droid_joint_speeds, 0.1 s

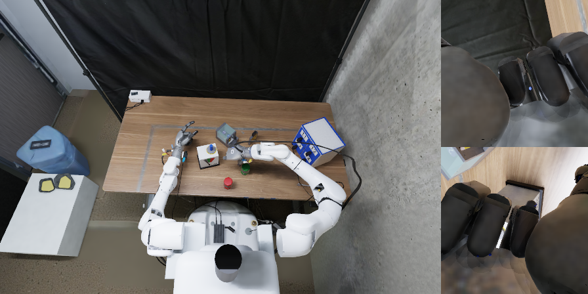R joints -12 -56 -57 -114 -44 38 33, 468 -33 122, 26 -14 -96, -47 -88 0, 61, tips -65 -130 230, -61 -203 229, -27 -140 130, -8 -146 122, 9 -152 116. L joints 48 27 21 -73 -39 -18 -2, 645 193 164, 37 -91 20, 85 25 -46, 96, tips -74 119 217, -79 234 214, -28 152 127, -8 157 118, 9 162 111. Camera -86 39 1314, 47 1 -88, 3 -100 1

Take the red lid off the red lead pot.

[-0.21, -0.19, 0.04, -0.42, -0.08, -0.09, -0.07, 0.34, 0.000, 0.000, 0.000, 0.000, 0.000, 0.000, 0.000, 0.000, 0.000, 0.000, 0.000, 0.000, 0.000, 0.000, 0.000, 0.00, 0.00, 0.00, 0.00, 0.00, 0.00, 0.00, 0.00, 0.000, 0.000, 0.000, 0.000, 0.000, 0.000, 0.000, 0.000, 0.000, 0.000, 0.000, 0.000, 0.000, 0.000, 0.000]
